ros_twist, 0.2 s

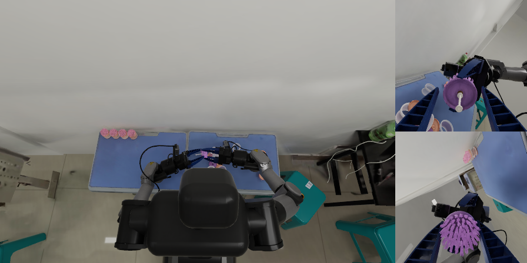R 325 -32 217, 18 98 -10, -43 -1 -91, 50. L 324 -17 217, 33 -93 14, -75 -17 64, 67. Camera 19 -4 1364, 36 0 -93, -1 -100 -1

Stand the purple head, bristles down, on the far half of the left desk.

right_twist: {linear: {x: 0.000, y: 0.000, z: 0.000}, angular: {x: 0.00, y: 0.00, z: 0.00}}
right_gripper: {position: 0.008}
left_twist: {linear: {x: 0.001, y: -0.015, z: -0.002}, angular: {x: 0.01, y: -0.01, z: -0.01}}
left_gripper: {position: 0.062}
